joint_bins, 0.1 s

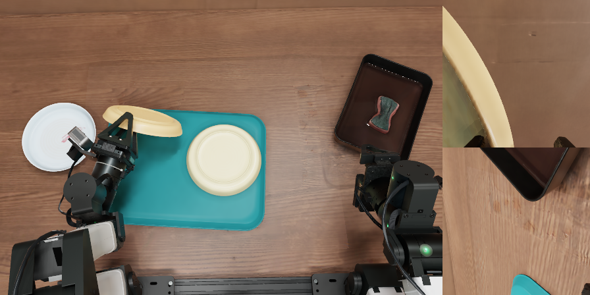R joints 0 36 31 -37 -3 90, 244 -246 170, 76 2 -65, -65 -2 -76, 70. L joints 10 84 8 77 28 -89, 339 233 181, 95 -31 3, -4 -1 100, 35. Camera 27 41 900, 33 0 -94, -2 -100 -1

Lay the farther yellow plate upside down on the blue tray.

128 128 128 128 128 128 190 130 125 126 128 130 128 97
